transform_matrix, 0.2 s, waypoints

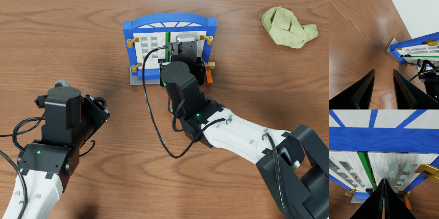R 455 1 167, 94 5 -33, 5 -100 0, 0. L 308 194 163, 67 -17 -73, 46 -67 58, 36. Camera 34 36 901, 34 0 -94, 0 -100 0
right matrix: 0.326 0.052 0.944 0.455 0.018 -0.999 0.049 0.001 0.945 0.002 -0.326 0.167; gripper: 0.000
left matrix: 0.583 0.463 0.668 0.308 0.723 -0.671 -0.166 0.194 0.371 0.579 -0.726 0.163; gripper: 0.036

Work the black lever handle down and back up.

right matrix: 0.325 0.052 0.944 0.455 0.018 -0.999 0.049 0.001 0.945 0.001 -0.326 0.167
